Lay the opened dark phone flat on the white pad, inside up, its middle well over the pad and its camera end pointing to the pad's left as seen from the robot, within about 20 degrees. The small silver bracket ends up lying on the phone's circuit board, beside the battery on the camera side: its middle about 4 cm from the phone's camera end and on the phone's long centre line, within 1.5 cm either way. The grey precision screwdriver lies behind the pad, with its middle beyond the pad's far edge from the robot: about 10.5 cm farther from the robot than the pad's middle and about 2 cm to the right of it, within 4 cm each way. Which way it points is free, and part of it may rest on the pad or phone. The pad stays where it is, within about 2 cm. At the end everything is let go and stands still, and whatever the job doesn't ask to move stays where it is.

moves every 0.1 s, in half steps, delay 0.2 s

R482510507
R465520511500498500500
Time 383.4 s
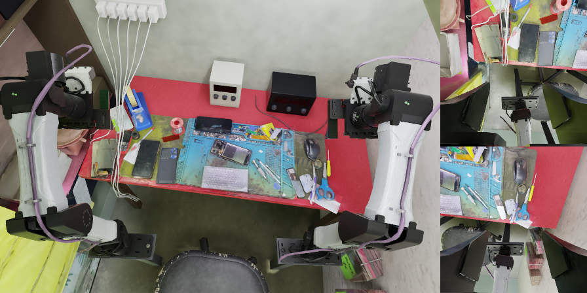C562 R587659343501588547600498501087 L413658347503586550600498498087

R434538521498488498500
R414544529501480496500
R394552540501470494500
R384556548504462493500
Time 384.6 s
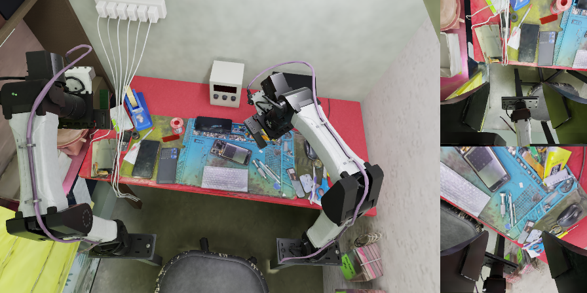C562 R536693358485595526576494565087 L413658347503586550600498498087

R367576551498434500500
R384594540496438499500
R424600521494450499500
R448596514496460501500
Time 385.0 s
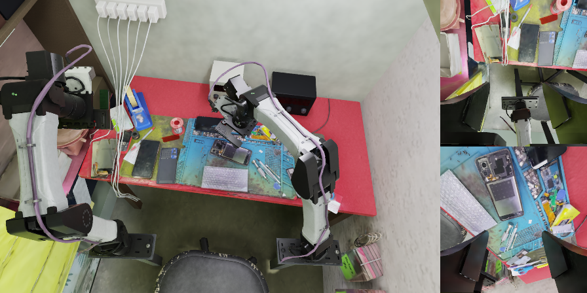C562 R516707367481597518551494586087 L413658347503586550600498498087

R469572510499472504500
R479562502499482504500
R484546497497488504500
R487532495495492503500
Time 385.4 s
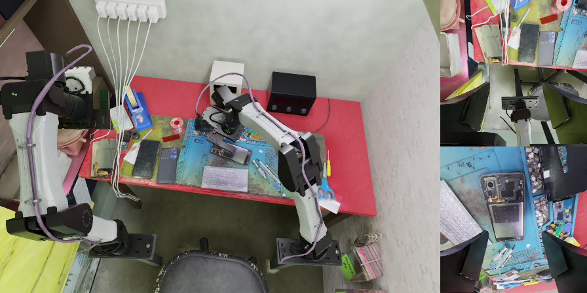C562 R511719369480597515538494592087 L413658347503586550600498498087

R487522493495494503500
R490518490495494503500
R490518488494494501500
R493518486492494500500
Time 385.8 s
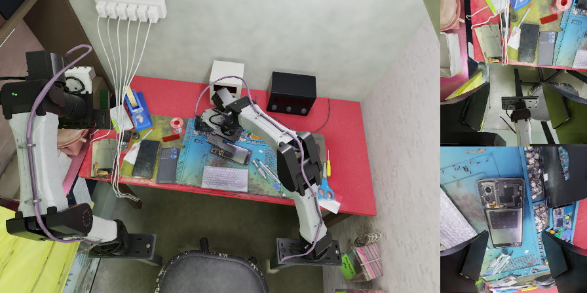C562 R510721370479596516537493593087 L413658347503586550600498498087

R492514488494496501500
R494510489496496501500
R498504491
R499502494
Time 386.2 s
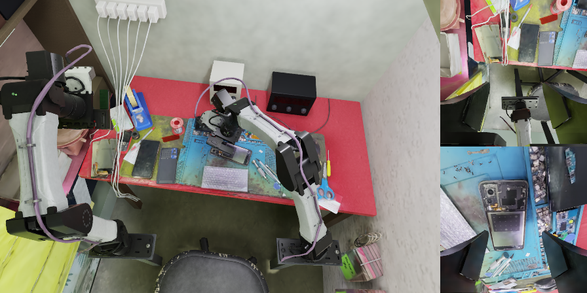C562 R510723369478597513535495593087 L413658347503586550600498498087

hold
hold
hold
hold
R500496502
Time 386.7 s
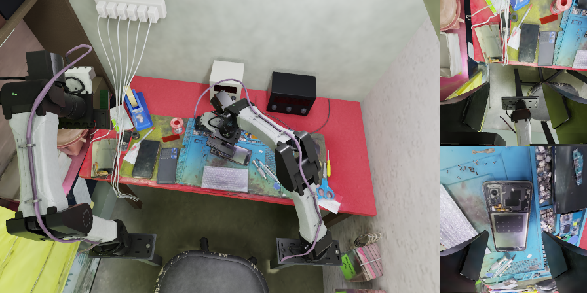C562 R509723368478597512535496594087 L413658347503586550600498498087

R500496502
R500496502
R501510494498500498500
R503524484496500497500
R505528485495500495500
R504526491495500495500
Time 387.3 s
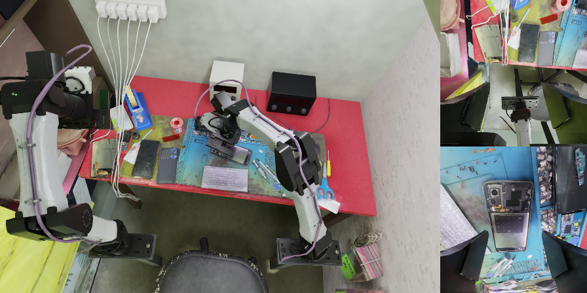C562 R510725367478597511534497594087 L413658347503586550600498498087

R500516500
R502520500
R504526499495502497500
R505532497493502494500
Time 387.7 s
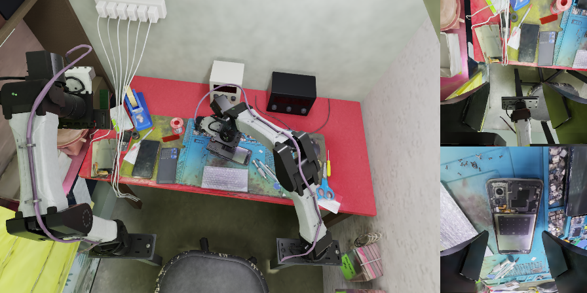C562 R510727366479597510534498594087 L413658347503586550600498498087

R507532497493502494500
R505530497493502494500
R504520499495502497500
R504514501
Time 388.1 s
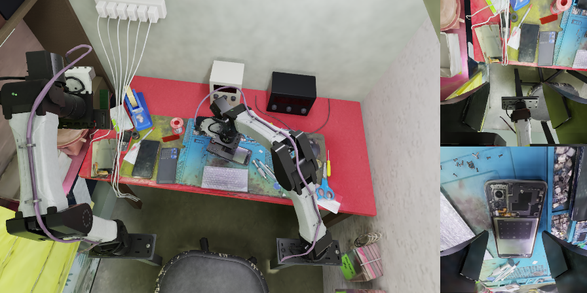C562 R510730365481598508534499594087 L413658347503586550600498498087

R502510500
R502508500
R502508500
R502508500
R502506500
R502504502
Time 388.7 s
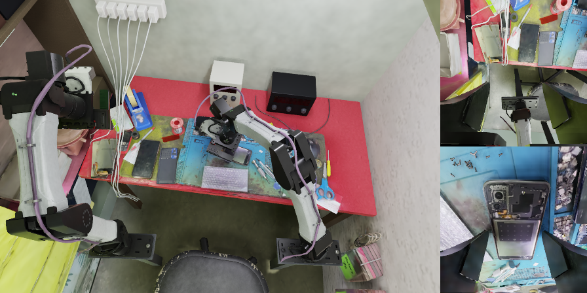C562 R510731365481598507534500594087 L413658347503586550600498498087

R502504502
R502504502
R500504500
R500504498
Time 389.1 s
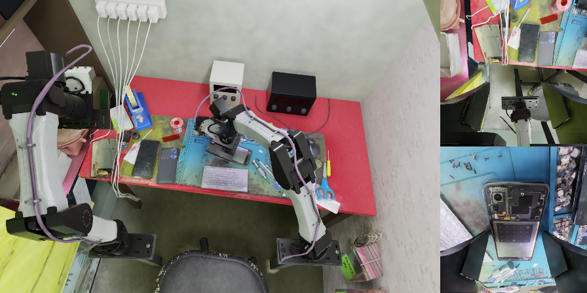C562 R510731366481598507534500594087 L413658347503586550600498498087

R500504498
R503504496
R503504496
R503504496500500498477
R503504496500500498477
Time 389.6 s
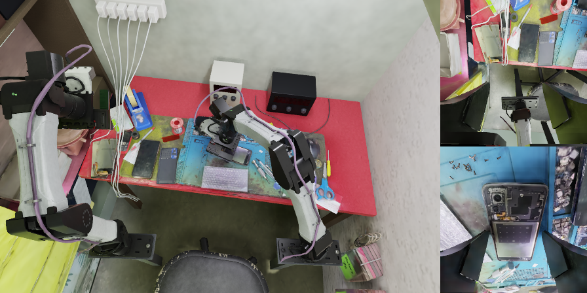C562 R510731366481598507534500594087 L413658347503586550600498498087

R503504496500500498486
R505504497498502498491
R502490500502502500491
R502478502505502503491
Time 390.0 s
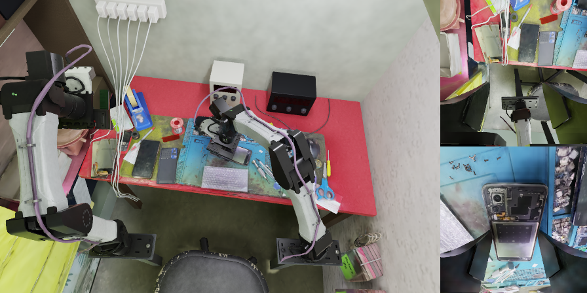C562 R510731366481598507534500594074 L413658347503586550600498498087

R497456505509500506490
R494432509514500509490
R491404492514494509490
R486376477513488509490
R478374436513478509490
R467382401513468509490
R462410378513462509490
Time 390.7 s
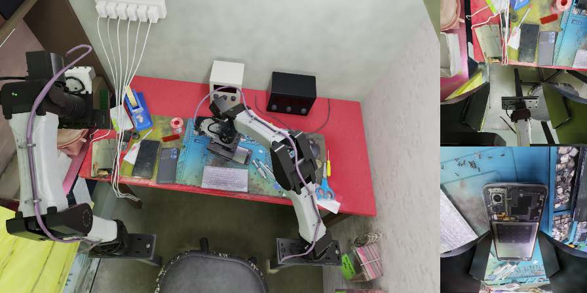C562 R509727363481598507532500595074 L413658347503586550600498498087

R463438370509460508490
R471476402509468508490
R474500436510474510490
R478504479515484515490
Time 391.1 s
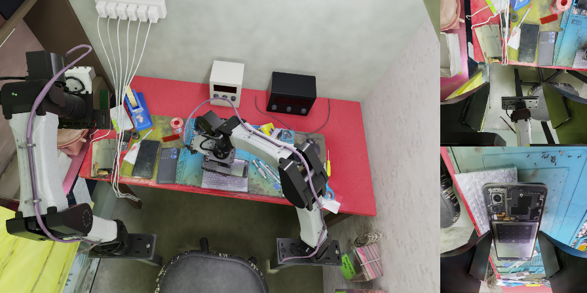C562 R505722340482598501513502599074 L413658347503586550600498498087

R478496506517490518490
R476480520517494518490
R478474520515494515490
R483478515512494513490
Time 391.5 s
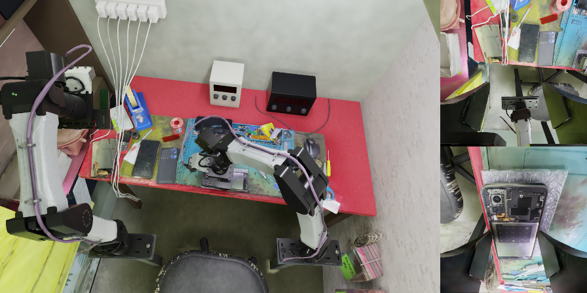C562 R505730335483599499508502600074 L413658347503586550600498498087

R485484515510496510490
R485488513509496508490
R487494514509494508490
R487496512507496507490
R489500512507496506490
R490502510507494506490
R490504510505496505490
R490506510505496505490
R490506510505496505490
R490506510505494505490
R490506510505496505490
R490506510505496505490
R490506510505494505490
R490506510505494505490
R490506510505494505490
R488506510505494505490
R488506510505494505490
R490506510505494505514
R490506510505496505514
R487492512509494508511
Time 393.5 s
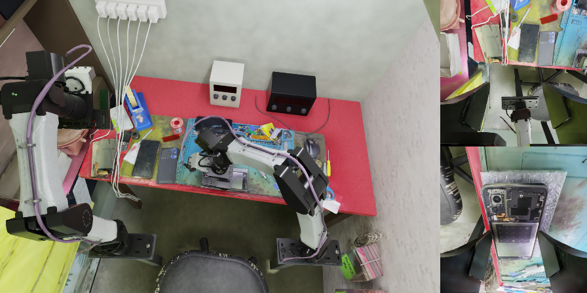C562 R504730335483598499508502600075 L413658347503586550600498498087

R485478515512494511500
R482456519515496515500
R479432522520496520500
R491402525520510520500
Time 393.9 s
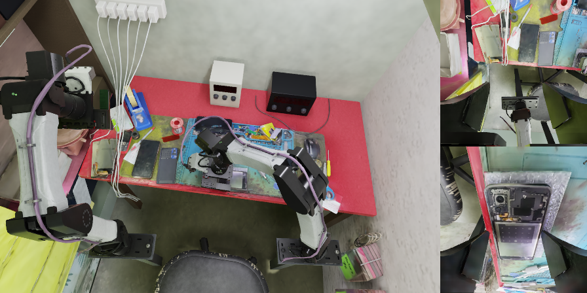C562 R504730335483598499508502600086 L413658347503586550600498498087

R505374524517524516500
R551380531512548511500
R592396541509570506500
R622424541506584501460
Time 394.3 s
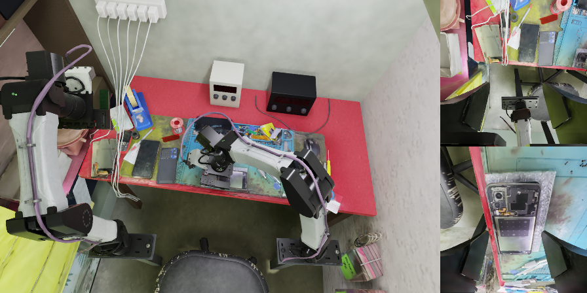C562 R504722337477597504515499599086 L413658347503586550600498498087

R634446533503590496460
R636468524499588494460
R634480523500588492478
R611500518504576493485
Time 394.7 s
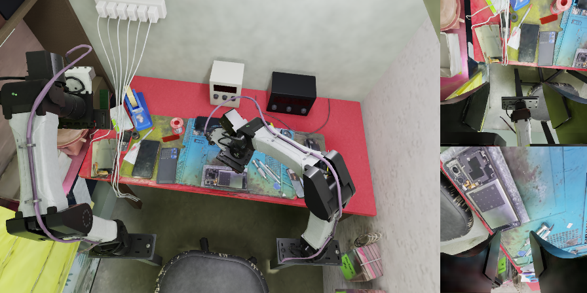C562 R522716344481598511556502583040 L413658347503586550600498498087

R587518516505564495500
R549522512511540496500
R519518518516522499500
R505500526520510502500
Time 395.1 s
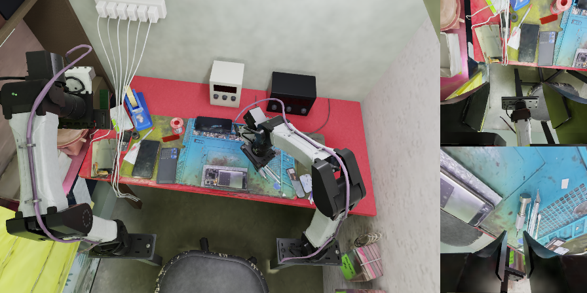C562 R538723344490599508581503559025 L413658347503586550600498498087

R503488525518506502500
R505482524516506499500
R506480520515504499500
R509480518513504498500
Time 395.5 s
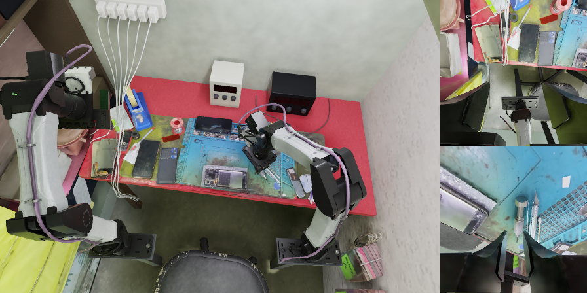C562 R538726345489599511582503557025 L413658347503586550600498498087

R509480516513504498500
R507480514513504498500
R506480511510502500500
R505482507508502500500
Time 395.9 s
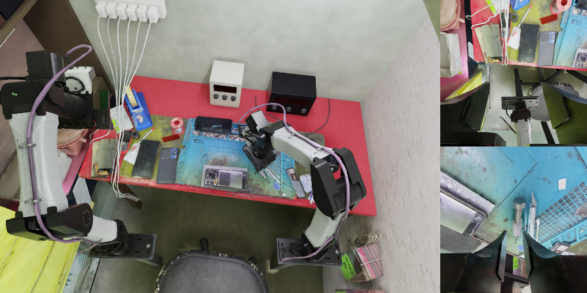C562 R538725346490599513583501556025 L413658347503586550600498498087

R501490504
hold
hold
hold
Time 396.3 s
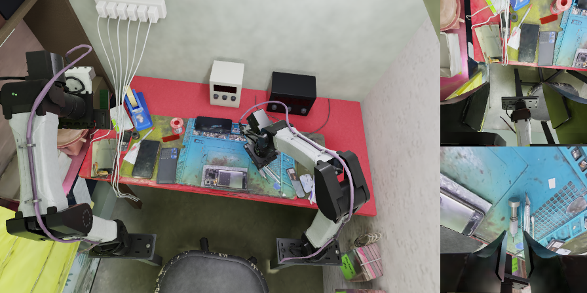C562 R539723347491598517584498555025 L413658347503586550600498498087

hold
R503506484498504502500
R508510473496508501500
R508514473492506498500
R503514486494504499500
R499514494494502499500
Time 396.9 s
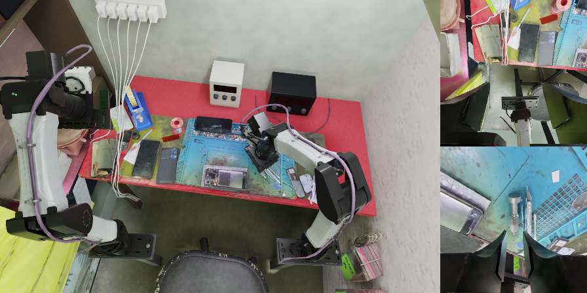C562 R540725344492598515585499553025 L413658347503586550600498498087

R502520492493500496500
R502520492493500496500
R502522492491500496500
R502522492491500496500
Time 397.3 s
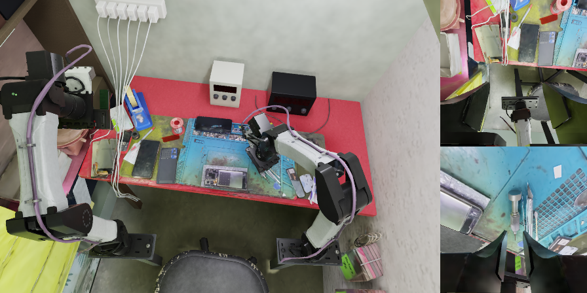C562 R540725344492599515586499552025 L413658347503586550600498498087

R502522492491500496500
R502520492493500496500
R501520494493500496500
R501516494493498496500
R501510496
hold
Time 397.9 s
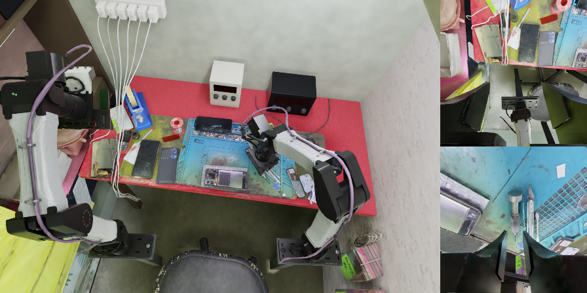C562 R541728343493599512586499552025 L413658347503586550600498498087

R498496502
R498496502
R498496502
R497496504
R497496504
R497496504
R497496504
R499496504
R500496502
hold
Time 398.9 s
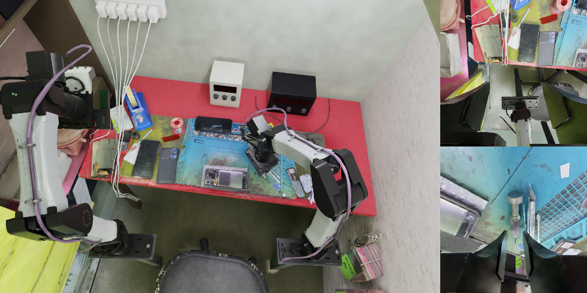C562 R540728343494599512586499552025 L413658347503586550600498498087

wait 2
R499500496
R497502493
R500504492
R500506492
R500510490496498499500
R502514490
R502516488495498497500
R502518488493498496500
R502518488495498497500
R500516488495498497500
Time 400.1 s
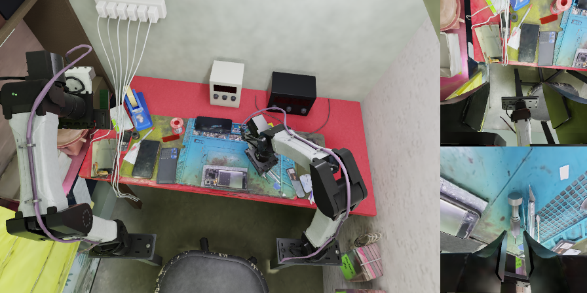C562 R541729343494599511586499552025 L413658347503586550600498498087

R500510490
R500510490
R500508492
R500508492
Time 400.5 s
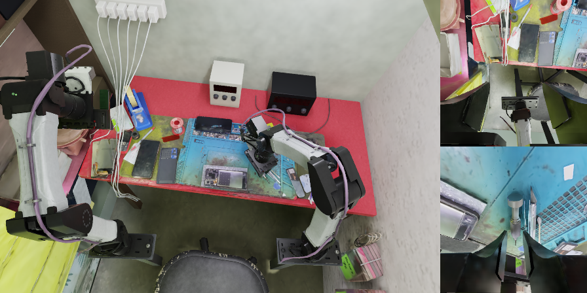C562 R541730343495599509586500552025 L413658347503586550600498498087

R500508492
R500506492
R502506492
R501504494
R503506495
R503504495
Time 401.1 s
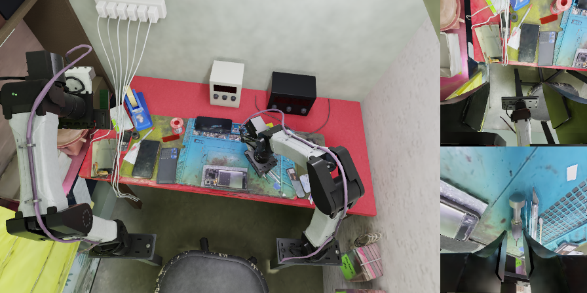C562 R540730342495599509585500552025 L413658347503586550600498498087

R503504495
R503504495
R503504495
R503504495
R501502496
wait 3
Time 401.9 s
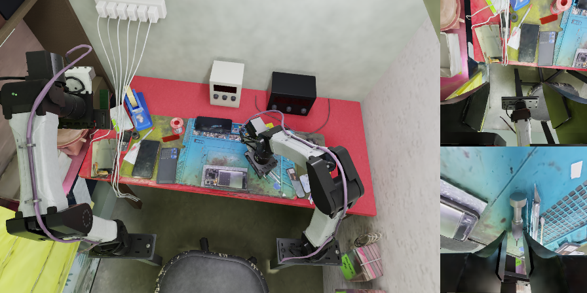C562 R541731341495600508585500553025 L413658347503586550600498498087

hold
R500498502500500502482
R502498502500502502482
R500498502502500500490
R500498502500500500492
R499486506505500503492
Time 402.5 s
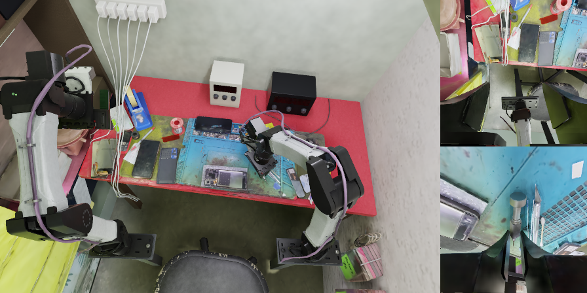C562 R541731341495600508585500553016 L413658347503586550600498498087

R496472509511500506492
R493450515518500510490
R490426520526500513490
R482402527522500513490
R476392528514500509490
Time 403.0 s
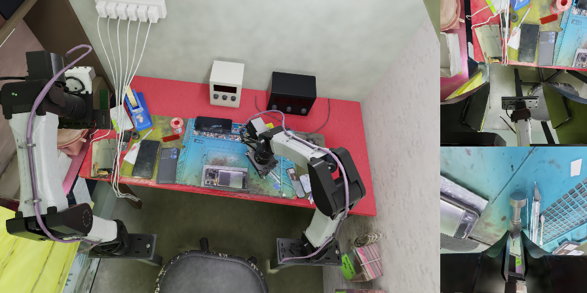C562 R540728342493599512585499553016 L413658347503586550600498498087

R444410546505498503490
R414428560
R397462563494498499490
R401490557489502496490
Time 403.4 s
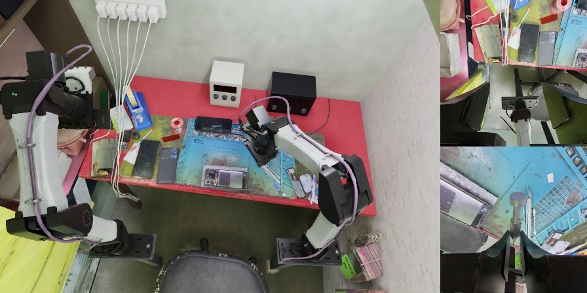C562 R532714350489597519583499555016 L413658347503586550600498498087

R409510555489504494490
R414520552491506494490
R440540535493506496490
R466554518495506497490
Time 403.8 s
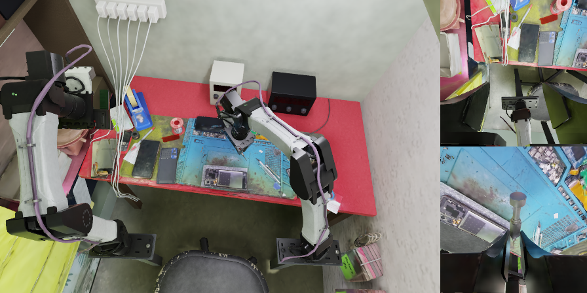C562 R515716361490599514582500558016 L413658347503586550600498498087

R489552504496506497490
R492544509500506500490
R493540507500506500490
R493542507498506498490
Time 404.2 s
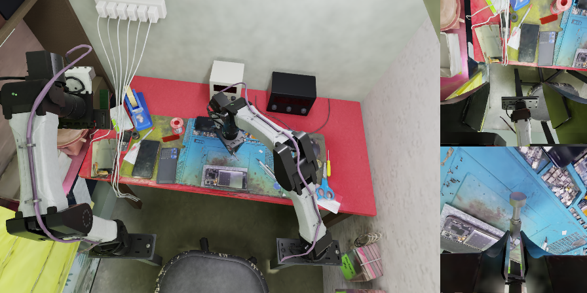C562 R512724361493599510582500558016 L413658347503586550600498498087

R495538505498506498490
R495532503498506498490
R495524503
R495520505
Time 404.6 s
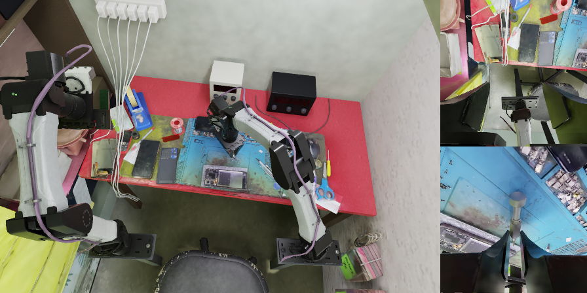C562 R513729361495600507582500557016 L413658347503586550600498498087

R495518505
R495516505
R495514505
R495514503
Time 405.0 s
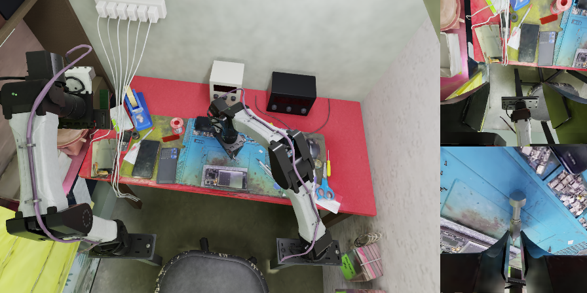C562 R513730361495600507582500557016 L413658347503586550600498498087

R495512503
R495512503
R495510503
R497506504
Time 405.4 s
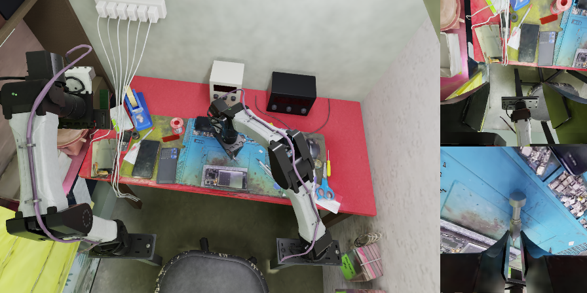C562 R512731361495600508583500556016 L413658347503586550600498498087

R498504502
R498504502
R498504502
R498504502
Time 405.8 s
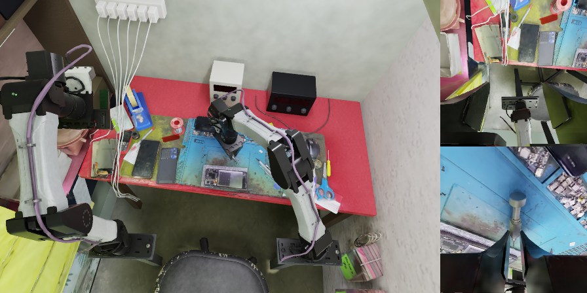C562 R512731361495600508583500555016 L413658347503586550600498498087

R498504502
R498504502
R498504502
R498504502
R498504502
R498504502498500500519 L517512506500500500460
R498504502498500500519 L533524511500500500460
R497488504502498502515 L561542521498502502460
R500470508505500503500 L576548528500502502464
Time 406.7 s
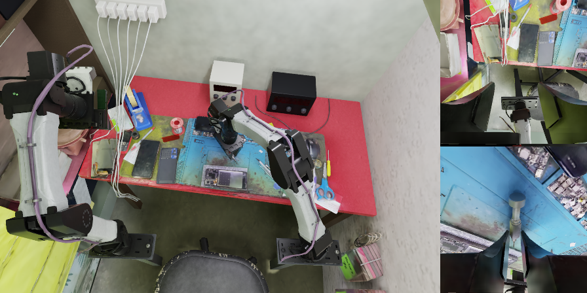C562 R511732361495600508583500555033 L416660348505587548600497496048

R503438507505502503500 L594556538502502502472
R505406507505504503500 L603564545504500503489
R531368498509510506500 L612572553501502504500
R563342482511516506500 L616582562499502504500
